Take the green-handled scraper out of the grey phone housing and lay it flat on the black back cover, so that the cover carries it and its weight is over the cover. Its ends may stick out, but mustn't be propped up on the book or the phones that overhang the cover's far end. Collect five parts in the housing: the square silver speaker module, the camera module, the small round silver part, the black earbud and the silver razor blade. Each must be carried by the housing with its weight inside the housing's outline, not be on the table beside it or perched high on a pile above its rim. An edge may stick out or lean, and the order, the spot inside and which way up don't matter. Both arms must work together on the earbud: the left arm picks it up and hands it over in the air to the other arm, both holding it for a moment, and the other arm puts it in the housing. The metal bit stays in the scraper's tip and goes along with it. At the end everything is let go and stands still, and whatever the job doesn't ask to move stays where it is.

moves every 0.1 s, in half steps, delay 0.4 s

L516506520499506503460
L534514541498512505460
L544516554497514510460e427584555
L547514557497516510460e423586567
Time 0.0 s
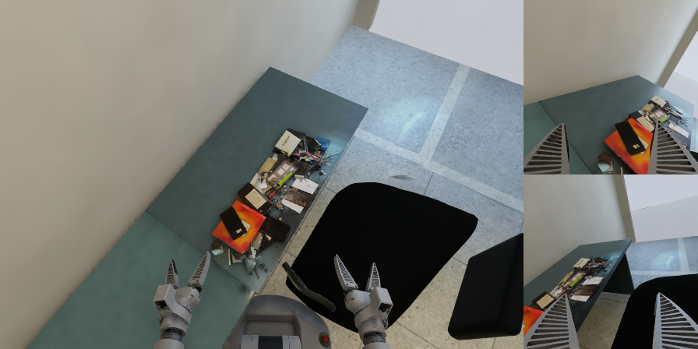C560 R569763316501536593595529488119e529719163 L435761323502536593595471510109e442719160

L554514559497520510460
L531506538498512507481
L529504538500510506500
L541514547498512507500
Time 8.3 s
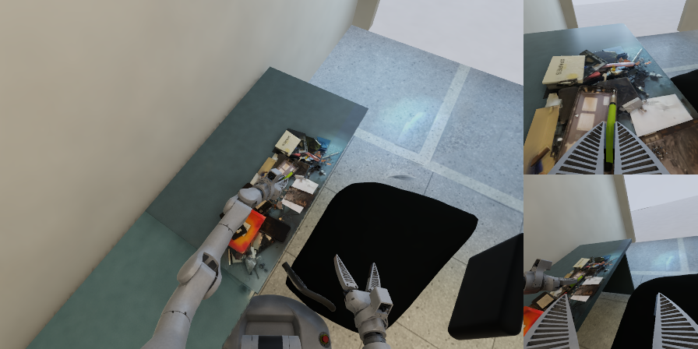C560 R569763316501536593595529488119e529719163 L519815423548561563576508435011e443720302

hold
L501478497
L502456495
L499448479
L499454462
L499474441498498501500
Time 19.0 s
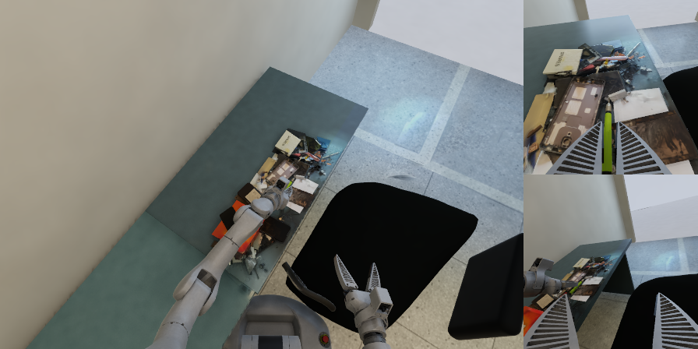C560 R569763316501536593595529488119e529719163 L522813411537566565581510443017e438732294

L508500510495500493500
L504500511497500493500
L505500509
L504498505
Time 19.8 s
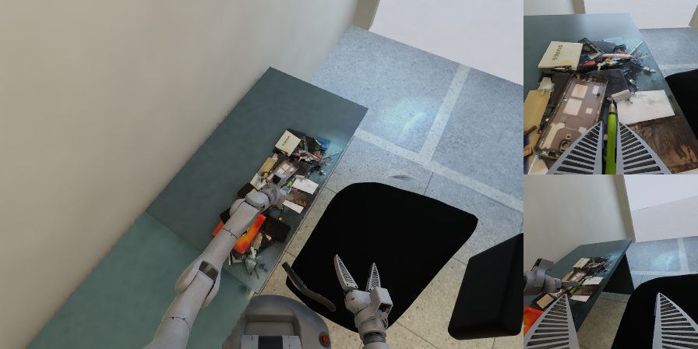C560 R569763316501536593595529488119e529719163 L522815415542567561581502442017e440727298

L504498500
hold
hold
hold
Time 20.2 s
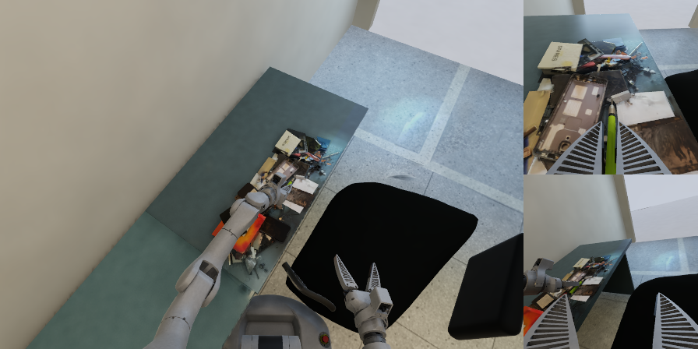C560 R569763316501536593595529488119e529719163 L522815415542567561581502442017e440727298

hold
L505504507
L511506511
L513504512498502501500
L510502509
L506500511
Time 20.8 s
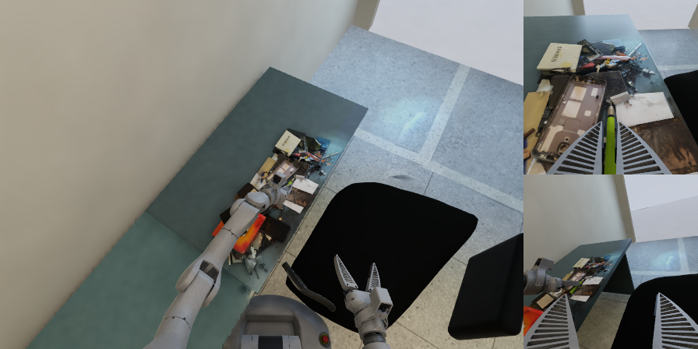C560 R569763316501536593595529488119e529719163 L523815416542567561582501442017e441726299

L505504509
L505504509
L505504507
L505504507
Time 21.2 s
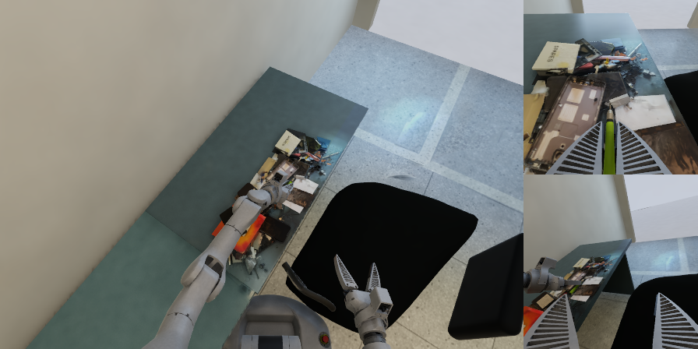C560 R569763316501536593595529488119e529719163 L525816417543567560581501442017e446722301

L503502503
hold
hold
hold
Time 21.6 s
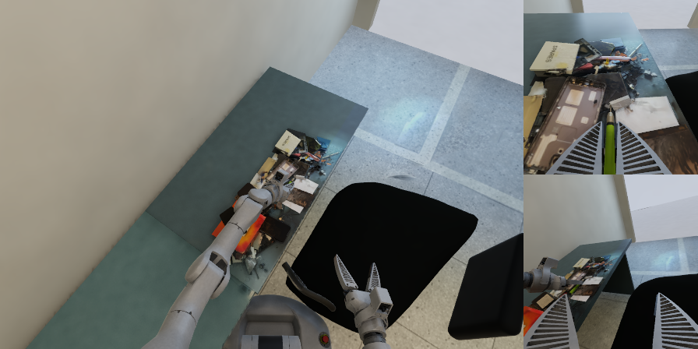C560 R569763316501536593595529488119e529719163 L526817419543567560581500442017e449718303

L497504499
hold
hold
L498504501
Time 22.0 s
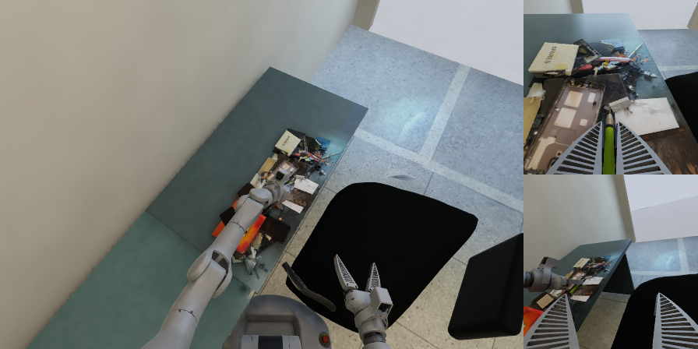C560 R569763316501536593595529488119e529719163 L526817419543567560581501441017e450717303

L498504501501500502494
L501500502500500500494
L500500500500500500492
L500500500500500500494
L498500501500500500495
L494504500500500500495
L496502501500500500504
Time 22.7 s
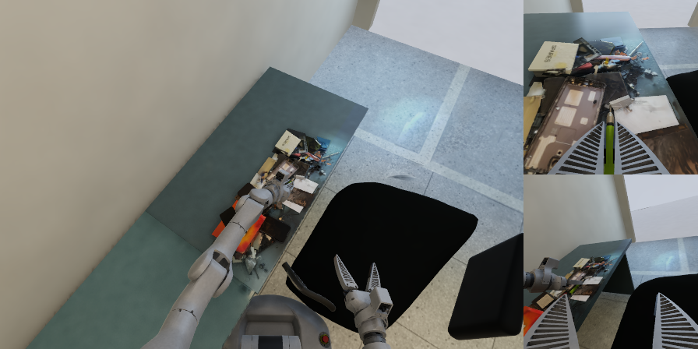C560 R569763316501536593595529488119e529719163 L527817419543567560581501441011e451717303

hold
hold
hold
hold
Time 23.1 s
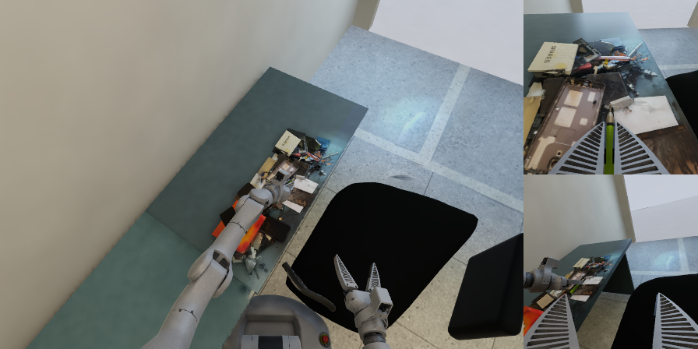C560 R569763316501536593595529488119e529719163 L526817419543567560581501441010e450717303

hold
L502498499
L502496499
L499494498
L496496500
L494500500
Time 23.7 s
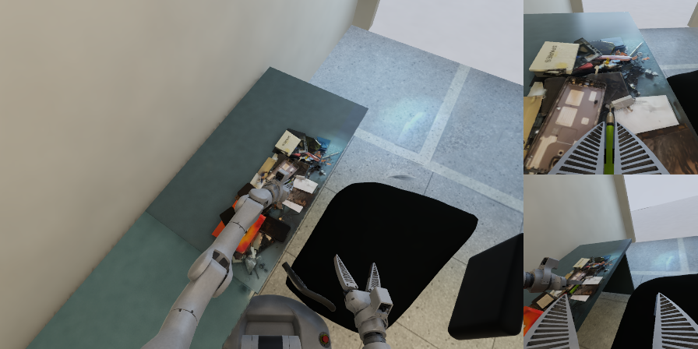C560 R569763316501536593595529488119e529719163 L526817419543567560581501441010e450717303

L494502502
L494502502
hold
L501494502
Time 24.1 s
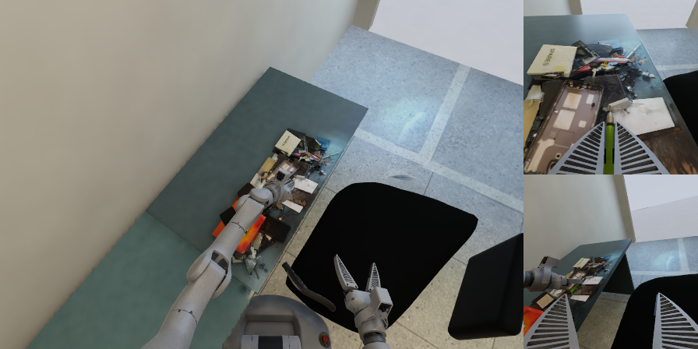C560 R569763316501536593595529488119e529719163 L527816419543567560580502441010e450718303

L501496502
L496504500
L496504500
hold
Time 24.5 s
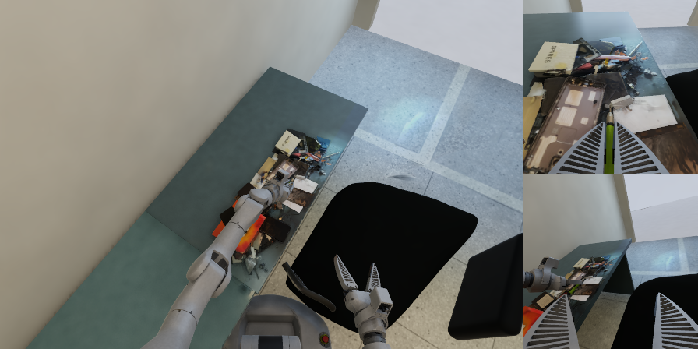C560 R569763316501536593595529488119e529719163 L527816419543567560580502441010e449718303

hold
L500484500
L500472500
L493478486500498500500
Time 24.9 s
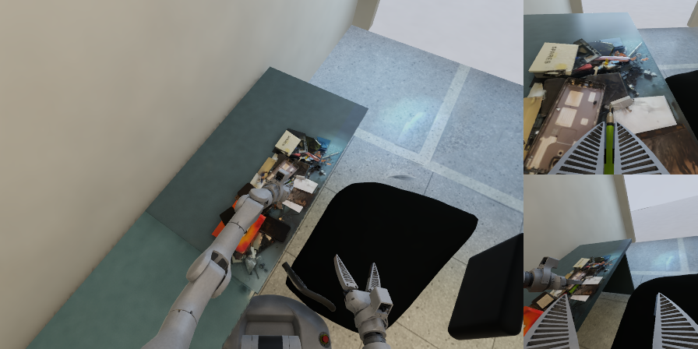C560 R569763316501536593595529488119e529719163 L526817419543568560581501441010e448719303

L490484472498494501500
L484498446498492501500
L482508428498490501500
L485518444498494501500
L487516443498494501500
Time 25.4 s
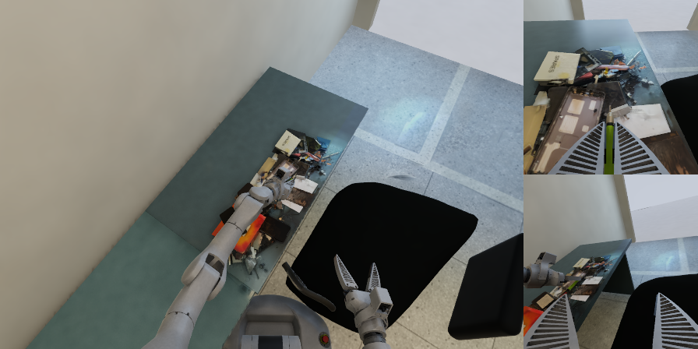C560 R569763316501536593595529488119e529719163 L526809416541567562582501443010e442726298

L480508435499490503500
L488512445498494501500
L491514441498494501500
L482508434498490501500
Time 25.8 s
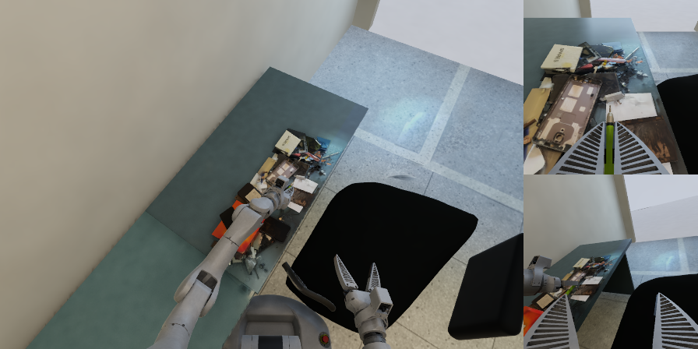C560 R569763316501536593595529488119e529719163 L523809407538567564585502448010e437736290

L492510445
L492510443498494501500
L484506433500492500500
L492508445
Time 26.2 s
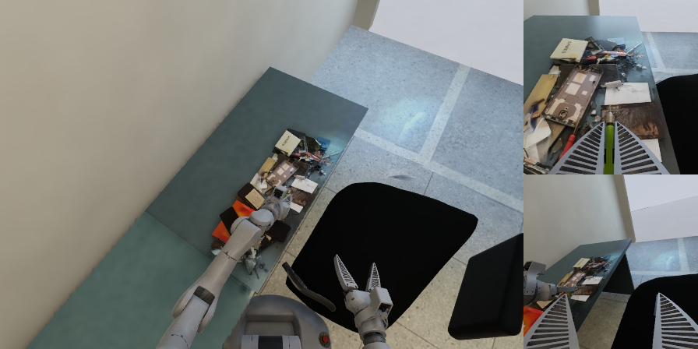C560 R569763316501536593595529488119e529719163 L520810396533567567589502454010e435744280

L492510443498494501500
L484506440498490501500
L493508447497494499500
L494508455498494501500
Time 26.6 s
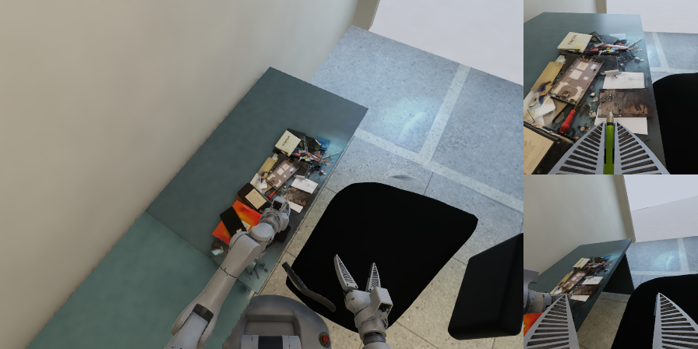C560 R569763316501536593595529488119e529719163 L518810386531567568590501457010e434751270

L491506459
L494506462498496501500
L493506470
L496512478500496500500
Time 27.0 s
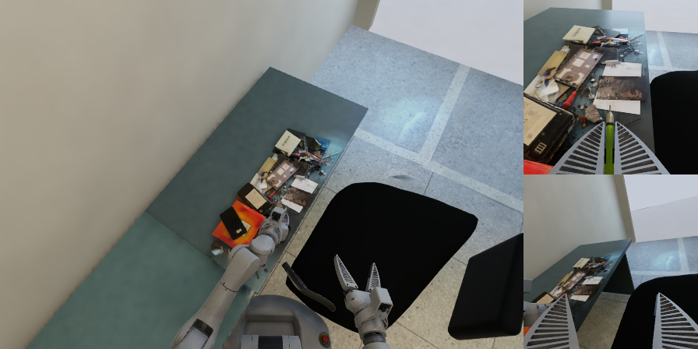C560 R569763316501536593595529488119e529719163 L515810377527567569593502463010e434755261

L496516484
L500514487
L500508494
L501506497
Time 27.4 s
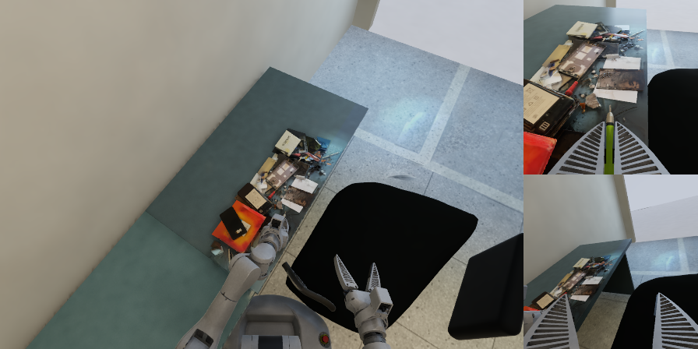C560 R569763316501536593595529488119e529719163 L514812371525568570594502465010e435757255

L503508497
L503514497
L501516497e489498506
L501510497e489496506
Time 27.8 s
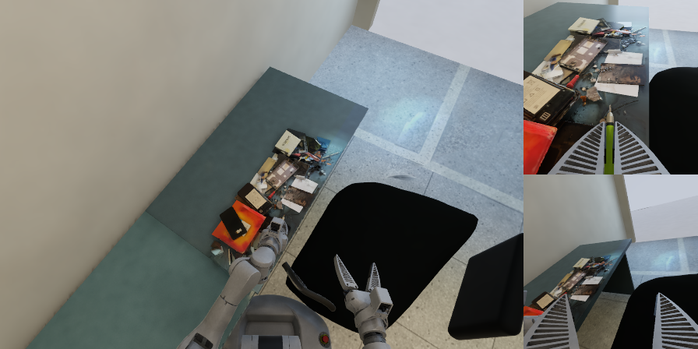C560 R569763316501536593595529488119e529719163 L513813370524567570594502466010e434758254

L498504501
hold
L503502497
L504502499
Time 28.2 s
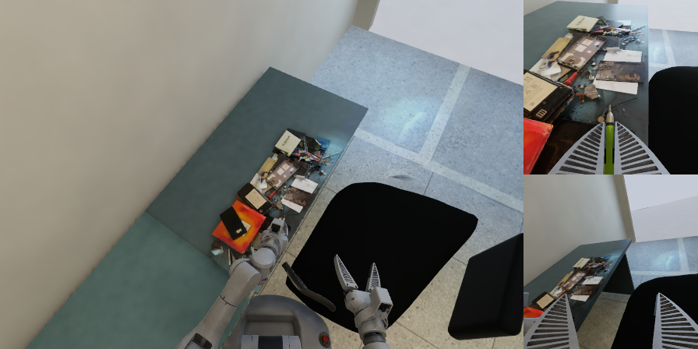C560 R569763316501536593595529488119e529719163 L513815369524567570594502466010e433758254

L504500499
hold
hold
hold
hold
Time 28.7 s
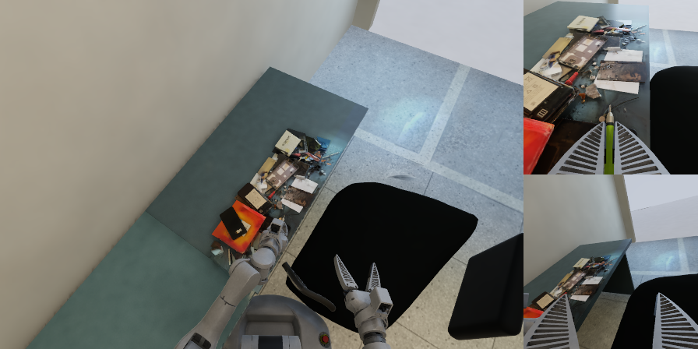C560 R569763316501536593595529488119e529719163 L513816370524567570594502466010e433758254

hold
L500500500500500500517
L500500500500500500517
L500500500500500500511
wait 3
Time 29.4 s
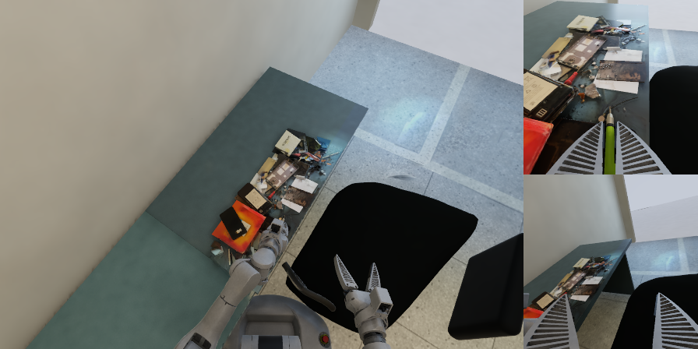C560 R569763316501536593595529488119e529719163 L514816369524567570594502465025e433758254

hold
L496480489
L492460478500502500500
L480460463499514503500
L472468455497526503500
L467486457496532506500
L465498462496536508500
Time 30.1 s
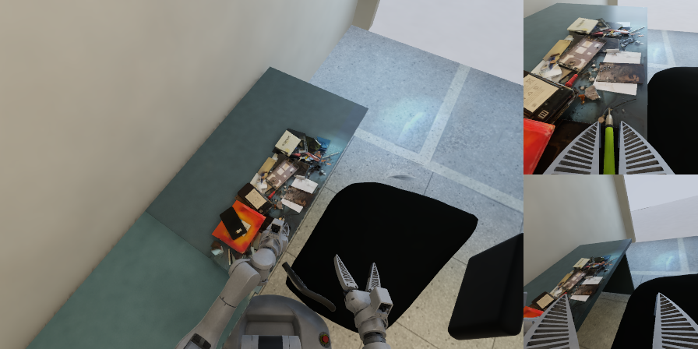C560 R569763316501536593595529488119e529719163 L513810366526567569593501463026e429757254

L462504467499536509500e386440538
L459504470499536509500e388426542
L458502473499536509500
L460500474499536509500
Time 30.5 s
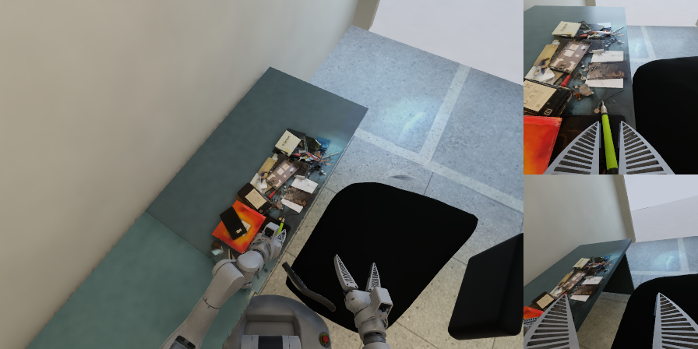C560 R569763316501536593595529488119e529719163 L511807358539569561583501445026e417752255

L464500471498536507500
L463498475500536506500
L461498476500536506500
L461498476500536506500
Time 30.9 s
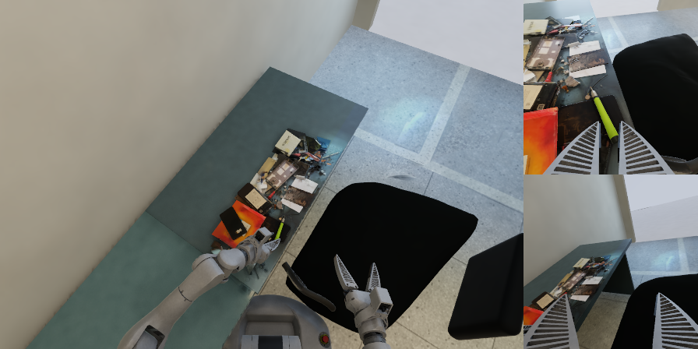C560 R569763316501536593595529488119e529719163 L505808349552573545563503422026e397737262

L462498478500536506500
L464498477500536506500
L464498477500536506500
L466498477500536506500
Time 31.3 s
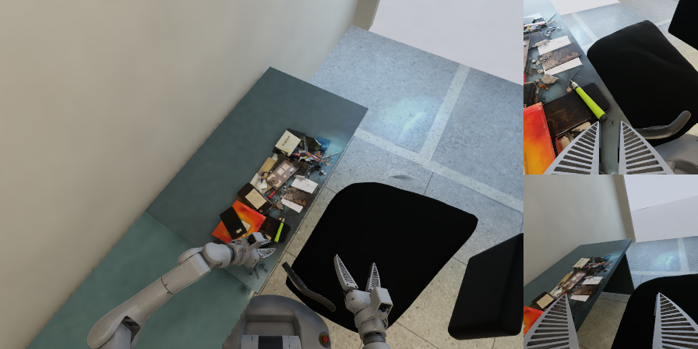C560 R569763316501536593595529488119e529719163 L500809341559575530543503410026e387724267

L471496479500532506500
L477496483500528504500
L482496487499522503500
L489498498501512502500
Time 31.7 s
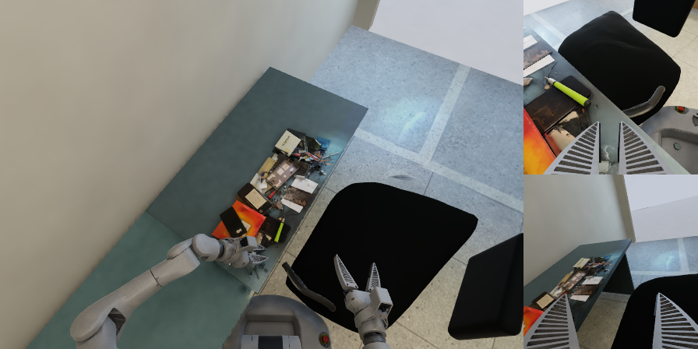C560 R569763316501536593595529488119e529719163 L494809334562578513517503401026e384715270

L490498497501510502500
L489500489499512503500
L490500491501512502500
L492500495501510502500
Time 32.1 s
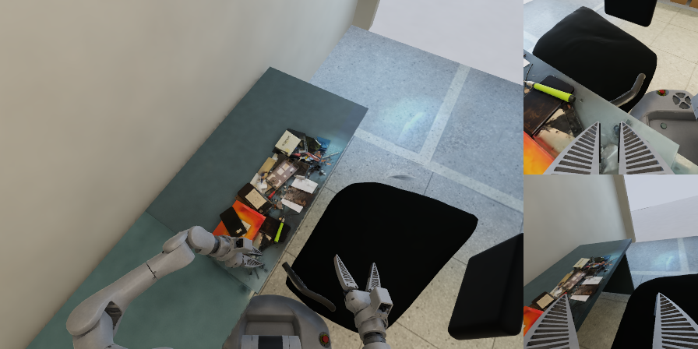C560 R569763316501536593595529488119e529719163 L491809331561579503501502400026e383711273

L492502495499508503500
L492500495499510503500
L495500493500510500500
L499498496500506500500
